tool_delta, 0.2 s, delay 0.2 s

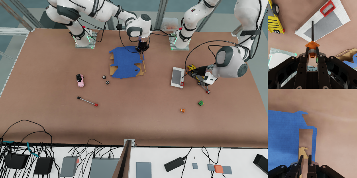R 80 851 662, -1 100 -1, 98 1 19, 14. L 474 776 414, -26 87 43, -86 0 -52, 19. Camera 932, 1 95 32, 100 -1 0

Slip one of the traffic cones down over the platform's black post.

R500503501500501501501 L500500500500500500481
